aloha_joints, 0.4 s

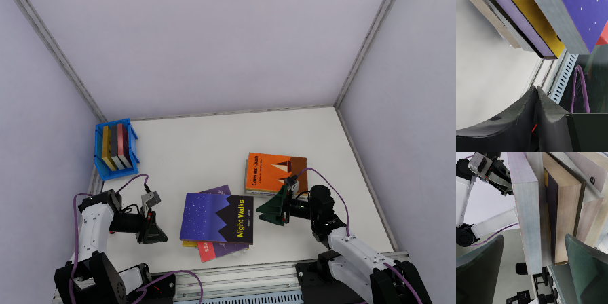R joints 13 56 11 28 -54 75, 180 -100 161, 35 92 -18, -4 -17 -98, 66. L joints 16 73 47 -85 54 70, 129 223 140, 1 -84 -55, -68 -41 61, 0. Camera -101 14 976, 54 -2 -84, -7 -100 -2
[0.278, 1.280, 0.815, -1.490, 0.936, 1.229, 0.00, 0.234, 0.986, 0.193, 0.488, -0.950, 1.305, 0.75]

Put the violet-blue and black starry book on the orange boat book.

[0.273, 1.285, 0.813, -1.499, 0.943, 1.226, 0.00, 0.271, 0.948, 0.169, 0.535, -0.875, 1.357, 0.74]
